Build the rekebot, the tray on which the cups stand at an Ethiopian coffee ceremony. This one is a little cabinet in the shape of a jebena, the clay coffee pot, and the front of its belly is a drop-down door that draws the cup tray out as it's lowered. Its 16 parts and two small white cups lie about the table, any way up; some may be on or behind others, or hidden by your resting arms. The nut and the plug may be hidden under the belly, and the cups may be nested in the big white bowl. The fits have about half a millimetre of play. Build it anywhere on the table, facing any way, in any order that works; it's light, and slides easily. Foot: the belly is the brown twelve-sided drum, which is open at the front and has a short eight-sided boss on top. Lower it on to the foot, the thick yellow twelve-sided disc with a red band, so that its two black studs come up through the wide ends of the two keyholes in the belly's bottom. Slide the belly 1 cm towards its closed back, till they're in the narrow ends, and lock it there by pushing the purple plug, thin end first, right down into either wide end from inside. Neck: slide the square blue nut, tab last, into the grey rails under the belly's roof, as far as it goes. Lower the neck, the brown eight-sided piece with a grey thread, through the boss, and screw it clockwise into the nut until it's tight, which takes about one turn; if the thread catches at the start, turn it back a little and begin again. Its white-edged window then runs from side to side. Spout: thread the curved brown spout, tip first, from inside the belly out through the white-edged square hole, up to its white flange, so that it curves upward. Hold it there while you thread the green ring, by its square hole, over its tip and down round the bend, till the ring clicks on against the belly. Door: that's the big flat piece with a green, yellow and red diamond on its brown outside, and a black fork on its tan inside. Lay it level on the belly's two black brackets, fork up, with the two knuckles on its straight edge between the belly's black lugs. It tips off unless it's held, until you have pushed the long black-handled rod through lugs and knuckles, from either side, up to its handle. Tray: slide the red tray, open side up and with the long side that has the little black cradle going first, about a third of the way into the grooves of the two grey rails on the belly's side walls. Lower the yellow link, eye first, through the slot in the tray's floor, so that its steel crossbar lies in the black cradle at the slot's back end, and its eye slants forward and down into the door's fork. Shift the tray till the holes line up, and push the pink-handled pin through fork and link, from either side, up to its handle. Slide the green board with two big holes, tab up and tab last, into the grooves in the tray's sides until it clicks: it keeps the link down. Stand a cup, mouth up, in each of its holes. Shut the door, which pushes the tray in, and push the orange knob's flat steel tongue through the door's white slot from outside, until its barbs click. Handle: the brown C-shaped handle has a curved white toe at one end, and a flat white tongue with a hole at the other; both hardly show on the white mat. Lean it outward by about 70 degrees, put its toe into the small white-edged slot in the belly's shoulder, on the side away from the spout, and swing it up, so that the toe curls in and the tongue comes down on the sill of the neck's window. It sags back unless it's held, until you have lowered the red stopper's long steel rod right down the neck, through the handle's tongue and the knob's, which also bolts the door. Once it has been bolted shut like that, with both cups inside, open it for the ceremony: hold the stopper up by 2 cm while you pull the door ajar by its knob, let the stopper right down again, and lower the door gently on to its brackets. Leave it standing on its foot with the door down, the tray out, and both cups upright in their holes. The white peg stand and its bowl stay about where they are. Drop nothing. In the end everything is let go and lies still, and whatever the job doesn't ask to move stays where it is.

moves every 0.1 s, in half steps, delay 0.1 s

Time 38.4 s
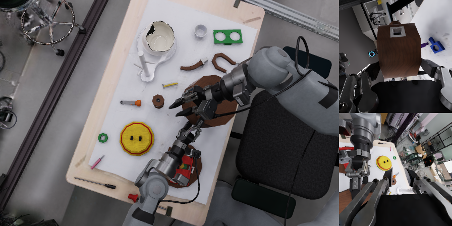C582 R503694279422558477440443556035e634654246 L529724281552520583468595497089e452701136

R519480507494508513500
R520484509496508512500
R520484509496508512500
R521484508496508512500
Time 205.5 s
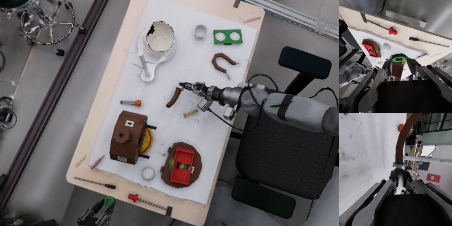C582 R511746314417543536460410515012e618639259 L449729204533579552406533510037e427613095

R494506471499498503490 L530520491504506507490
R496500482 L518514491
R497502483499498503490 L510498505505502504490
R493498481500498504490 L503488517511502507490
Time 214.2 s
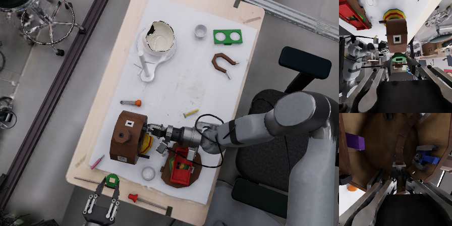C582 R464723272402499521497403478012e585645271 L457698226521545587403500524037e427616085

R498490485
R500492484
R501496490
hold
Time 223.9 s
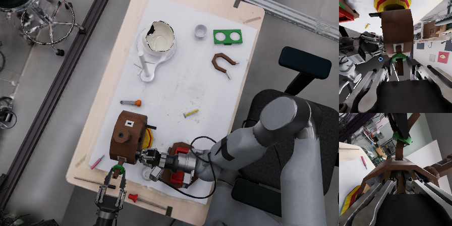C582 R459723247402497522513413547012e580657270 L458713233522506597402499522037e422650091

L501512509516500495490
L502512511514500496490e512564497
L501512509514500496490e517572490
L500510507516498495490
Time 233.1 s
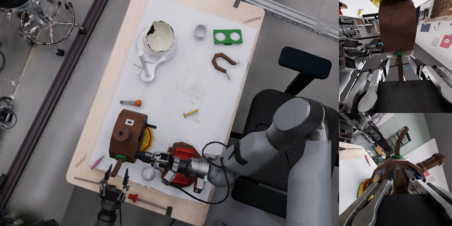C582 R471723245403497525515413547021e590658269 L457721234525473593403499526052e460712080

R528506497493502497500 L499500494
R531508497492502495500 L501500495
R532510495492502495500 L500502493e521512499
R527508495495502496500 L499500494e525516499
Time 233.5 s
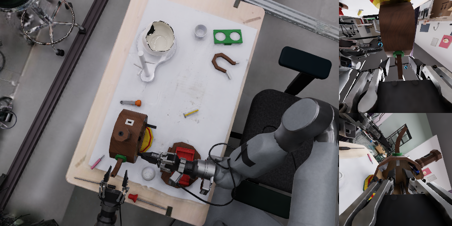C582 R476724244403500526514415551021e595657267 L457721233525473593403499526052e462713079

R527510498489504493500
R527514502482506490500
R529512501482508490500
R524510502486506492500 L504500502e519512505
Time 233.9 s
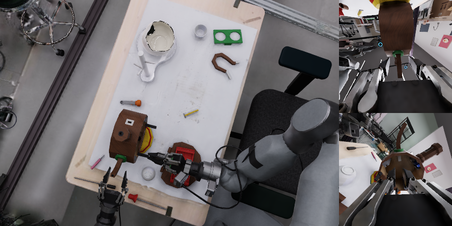C582 R482726244405507529511419558021e601655266 L456721232524472593403499525052e465715078

R523512500484506493500 Le522514505
R527512502483508492500
R528512499482506490500e542486484
R523510500483506492500
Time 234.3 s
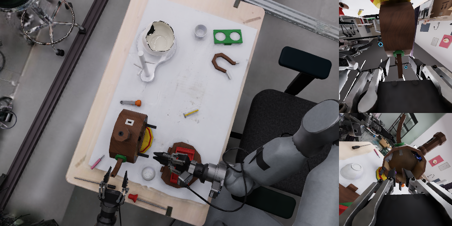C582 R487729244407517532509426566021e606652264 L457721232525472593403499526052e467717079

R524508502484506493500 Le516510504
R526512501483506492500 Le519512505
R528512504482508490500
R523508500486506492500
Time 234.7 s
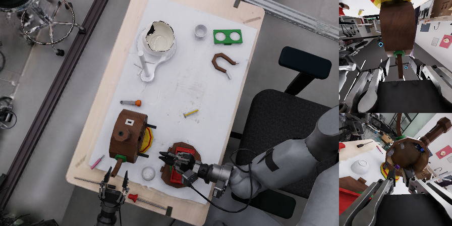C582 R492732244410527533508434574021e614649261 L457721233525472593403499526052e469718079

R523508500486506492500
R527512502482506490500
R527510502480508491500 Le516510504
R523506503485508495500 Le519512505
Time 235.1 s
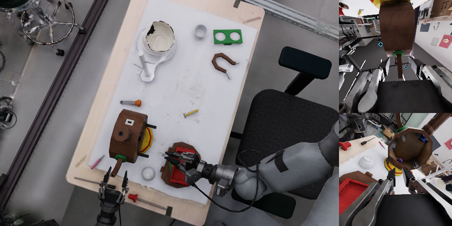C582 R497735244413537533507443582021e621646257 L457721233525472593403499526052e470718080

R522506501487506494500
R525512503483506492500
R526510505482508490500
R521506504486506492500
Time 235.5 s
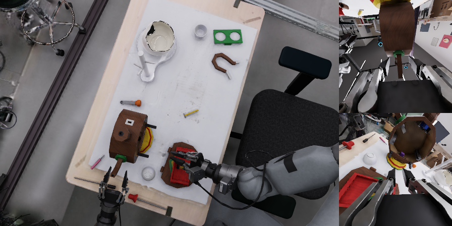C582 R502737244417546532507453588021e628644252 L457721232525472593403499526052e472720080

R522506501487506494500 Le514508503
R525510503483508492500 Le516508504
R528512504482508490500
R522506505487506494500
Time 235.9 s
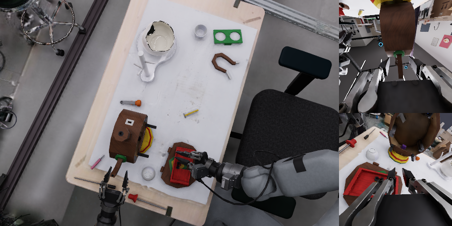C582 R507740244422555530509463592021e635641246 L457721233525472593403499526052e474721081

R521508504486506492500
R525510503485506490500
R524506504486506492500
R524508504486506492500 Le514508503
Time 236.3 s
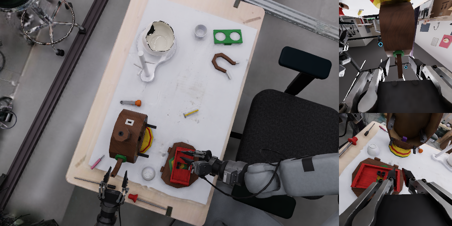C582 R512742244427563526511473596021e640640240 L457721232525472593403499526052e474721081

R519508505487506494500 Le515508505
R519508505489506493500
R519508505490506495500
R515504505491504496500
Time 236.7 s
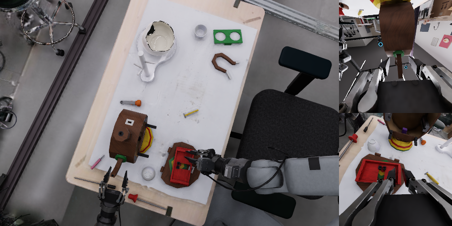C582 R516744244431569522513482597021e643639236 L457721232525472593403499526052e476722081

R514506503491504494500
R513506506494504494500
R511504503493502497500
R513506502493504497500
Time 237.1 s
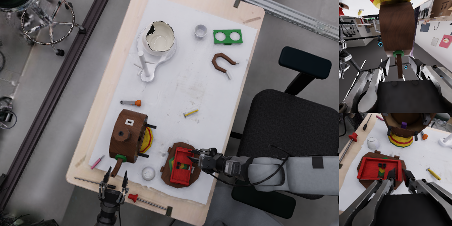C582 R519745244434572519515487598021e645638234 L457721232525472593403499526052e476722081

R513506506495504496500
R512504504495502496500 Le512506504
R510504505495502496500 Le512506504
R510506505493504497500
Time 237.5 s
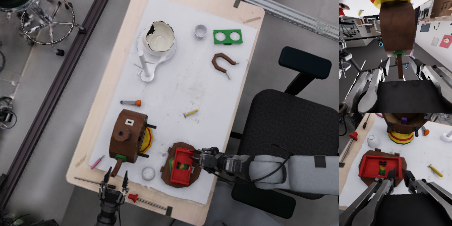C582 R521746244436575517516491598021e646638232 L457721233525472593403499526052e477722082

R510504505493504497500
R512506504495504496500
R509504504496502498500
R511504503495502496500
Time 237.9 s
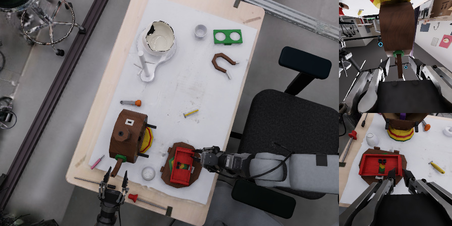C582 R522746244437577515517495598021e646638232 L457721233525472593403499526052e477722082

R513506506495504496500
R510504505493504497500
R509504504
R503502505
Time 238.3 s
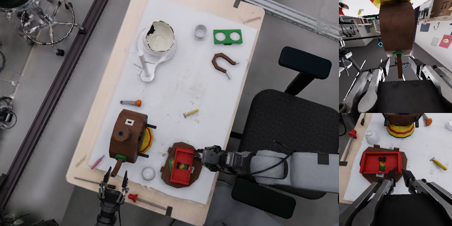C582 R524747244439579513519499598021e647638231 L457721233525472593403499526052e477722082

hold
hold
R499506503
R495512503
R492514502
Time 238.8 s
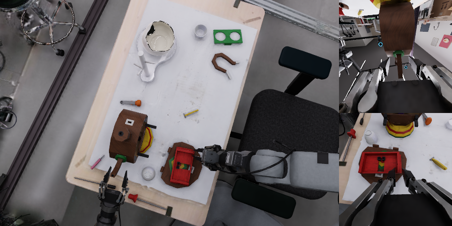C582 R523748245440579513519499598021e646638232 L457721233525472593403499526052e477722082

R493512504
R495512503
R495510503
R497510502
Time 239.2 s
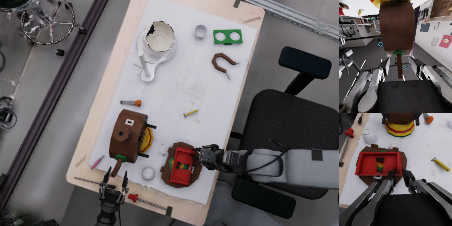C582 R522750245440579513519499598021e644639235 L457721233525472593403499526052e477722082

R498506504
R497508502
R495508503
R497508502
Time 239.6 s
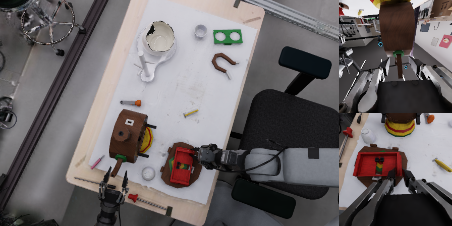C582 R521751246440579513519499598021e642640237 L457721233525472593403499526052e477722082

R497508502
R496508500
R494508501
R495510503
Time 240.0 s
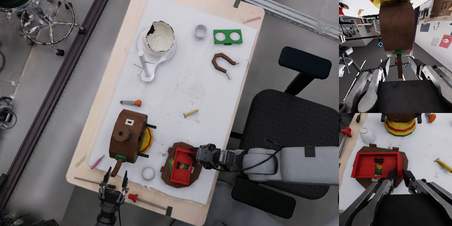C582 R520753246440579513519499598021e641640239 L457721233525472593403499526052e477722082

R497510502
R499508503
R501504502501500502478
R501502502501500502478
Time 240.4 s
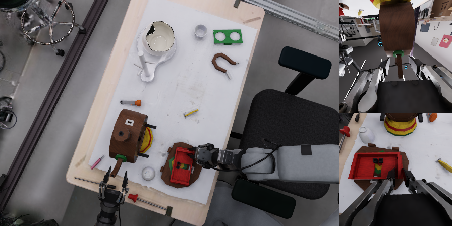C582 R519754246439578513519498598017e639641241 L457721233525472593403499526052e477722082

R503502501500500500488
R503502501499502498493
R503502501499502498493
R503502501500500500493
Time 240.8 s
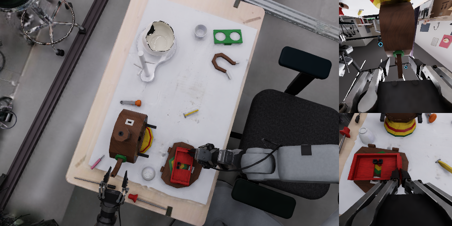C582 R519754246439578513520499598008e639641241 L457721233525472593403499526052e477722082

hold
hold
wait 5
R502490499
R502478499
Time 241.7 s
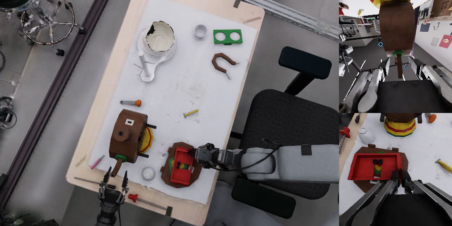C582 R519754246439578513519499598008e640641241 L457721233525472593403499526052e477722082

R497468499
R493462500
R493472500
R490486499
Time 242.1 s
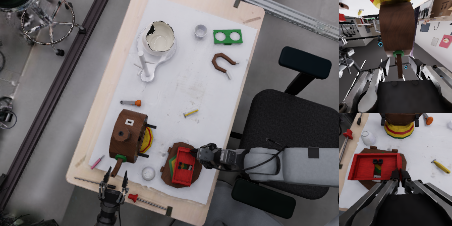C582 R520749246440579513520499598008e643640237 L457721232525472593403499526052e477722082

R495494499
R495496499
R495496499
R495496499
R495496499
R495496499
R497496499
hold
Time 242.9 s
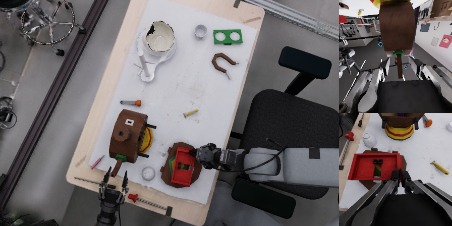C582 R519748246439578513520499598008e644639235 L457721232525472593403499526052e477722082

hold
R509494511500502500493e509496488
R539482537499510503493e533482450
R577470565500518504493e553466409
R607462583504522502493e557454386
R607460575505518501493e544452391
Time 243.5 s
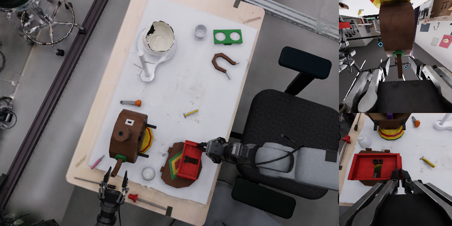C582 R532742256439577519529500596008e651635223 L457721232525472593403499526052e477722082

R578470551504512500493e524464424
R536488525502506499493e509484469
R508498505
hold
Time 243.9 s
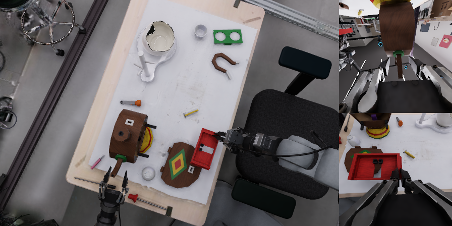C582 R542739263440576523534498594008e655630211 L457721232525472593403499526052e477722082

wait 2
R503504510e499502503
R509516530498498501493e496510516
R514530557e492522533
R523542584498498501493e486530546
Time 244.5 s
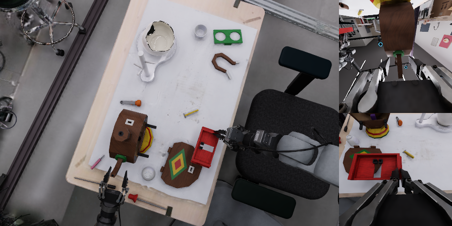C582 R543741266439576522533499595008e654631214 L457721232525472593403499526052e477722082

R529548602498496501493e480534556
R536548621500496500493e473536563
R538542627499494498493e468534566
R538534627501494497493e464530564
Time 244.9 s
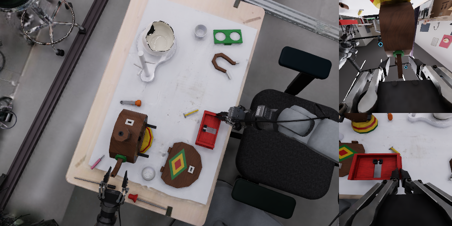C582 R547750285437576517528502596008e650637225 L457721232525472593403499526052e477722082

R536522621503496498493e464524557
R533514604503496498493e468518548
R526506580e473512537
R516502553503498498493e483506522
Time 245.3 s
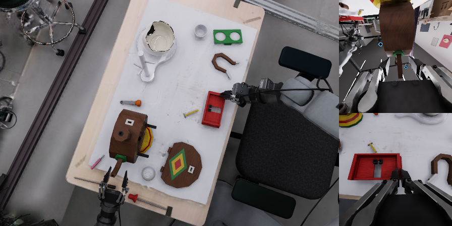C582 R553754305437576514523501597008e644642236 L457721232525472593403499526052e477722082

R509500523e494504509
R501500506
hold
hold
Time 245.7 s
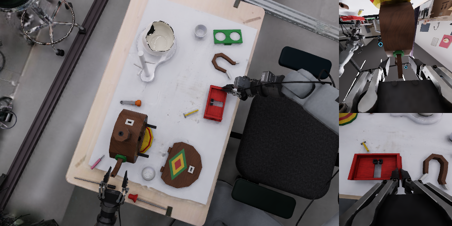C582 R554754310437576515523500597008e642643238 L457721232525472593403499526052e477722082

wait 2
R500504500
R500508500
R501510502
R501510502
R501510502
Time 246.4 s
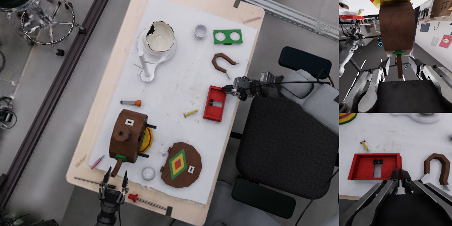C582 R554755310437576515522500597008e641643239 L457721232525472593403499526052e477722082

R501506502
R503506501
R503508501
R502512499
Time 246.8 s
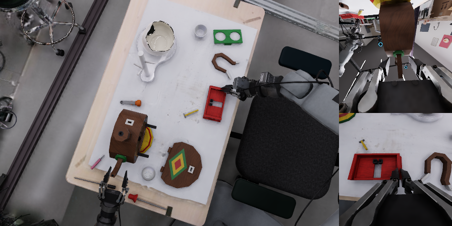C582 R554756310437576515522500597008e640643240 L457721232525472593403499526052e477722082

R501512502
R503510501
R503506501
R503504501
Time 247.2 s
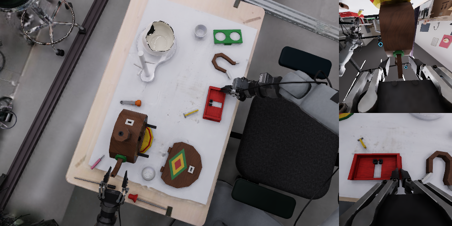C582 R554758310437576515522500597008e639643241 L457721232525472593403499526052e477722082

hold
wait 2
R500502500500502500515
R500502500500502500515
R501502497500500500512
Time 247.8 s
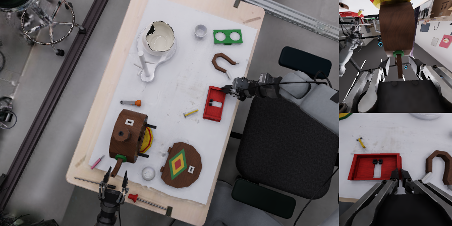C582 R554758310437576515523500597013e639643241 L457721232525472593403499526052e477722082

hold
hold
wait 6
R508490498
R514480496
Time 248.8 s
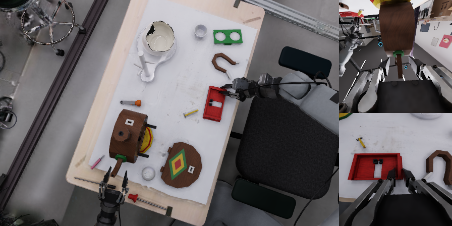C582 R554758310437576515523500597021e640643241 L457721232525472593403499526052e477722082

R515474498
R513472499
R513474499
R507472500
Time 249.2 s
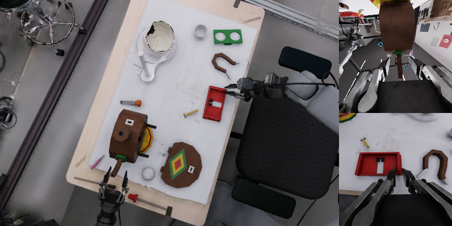C582 R558754309437576515523500597021e643643236 L457721232525472593403499526052e477722082

R500470500
R497466499
R497466499
R498468501
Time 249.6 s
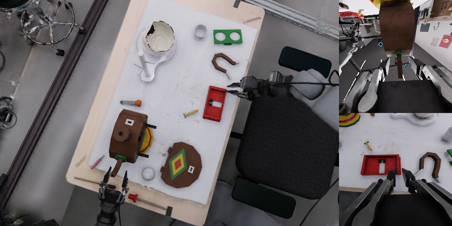C582 R559748309437576515523500597021e646642233 L457721232525472593403499526052e477722082

R498468501
R498478501
R498476501
R499472498
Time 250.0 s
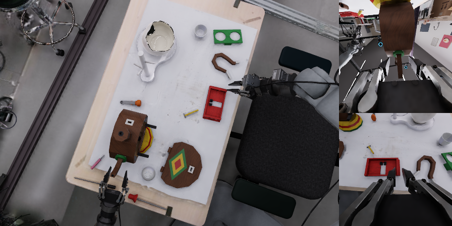C582 R559743309437576515523500597021e647642230 L457721232525472593403499526052e477722082

R498468501
R497468499
R498468501
R498468501
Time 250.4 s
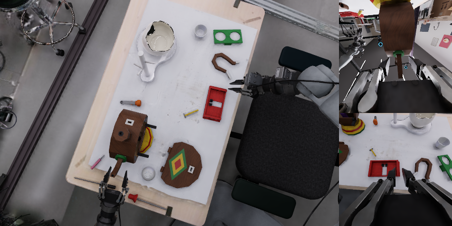C582 R559737309437576515523500597021e649642228 L457721232525472593403499526052e477722082

R498478501
R497478499
R499474498
R498468501
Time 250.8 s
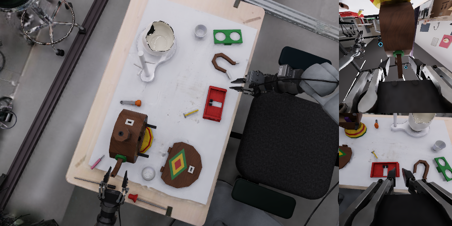C582 R559733309437576515523500597021e650642226 L457721232525472593403499526052e477722082

R498468501
R498468501
R500468500
R500478500
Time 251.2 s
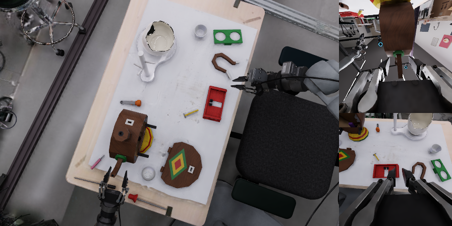C582 R559727309437576515523500597021e651641224 L457721232525472593403499526052e477722082

R498478501500500500514
R499474498499500498514
R498468501500500500510
R498468501
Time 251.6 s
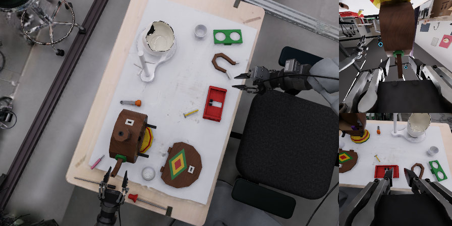C582 R559722309437576515523500597033e651641223 L457721232525472593403499526052e477722082

R500470500
R500468500
R500478500
R498490501
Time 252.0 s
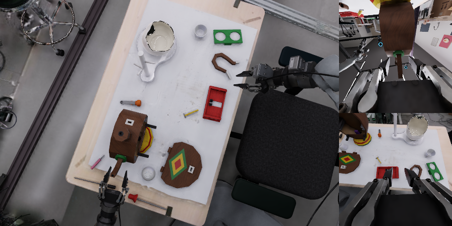C582 R559716309437576515523500597035e652641222 L457721232525472593403499526052e477722082

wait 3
R496502498500498500500e498500504
R484510493502492496500e495502510
R468522486508482493500e489506521
R449530477512472493500e484510531
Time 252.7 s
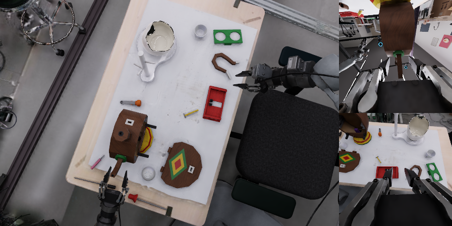C582 R557717309438577514519497598035e651641223 L457721232525472593403499526052e477722082

R436540471514466489500e479512539
R423544462518458487500e473512547
R411544454523450488500e467512550
R407546447527444486500e462510556
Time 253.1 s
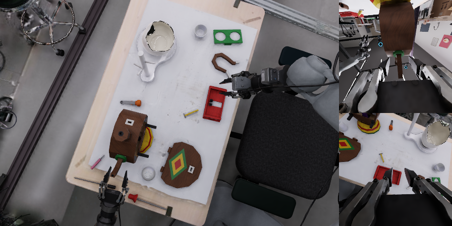C582 R545726303443581508491484598035e646643232 L457721232525472593403499526052e477722082

R402546435529438487500e455508560
R398542429530432488500e449506562
R403540421532426487500e442504563
R404536416533422489500e435500563
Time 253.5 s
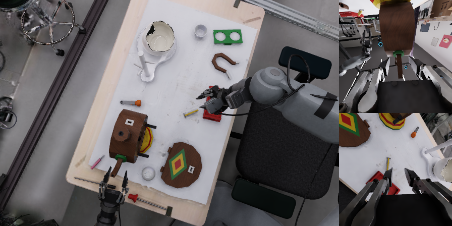C582 R526735291449586502446466577035e637645244 L457721232525472593403499526052e477722082

R412532409534418491500e433494559
R424530406533416489500e429490557
R436528406533416489500e426486552
R448524410536416490500e426478547
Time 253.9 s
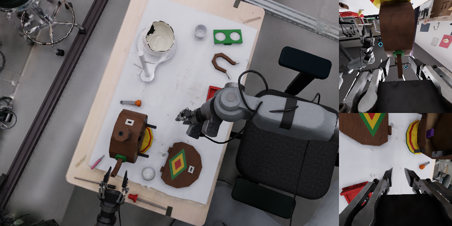C582 R509742274457590497412459522035e623643256 L457721232525472593403499526052e477722082

R461520416533416489500e424476541
R470518420530418488500e426474536
R481516434530424488500e427472530
R492514441530428488500e433470524
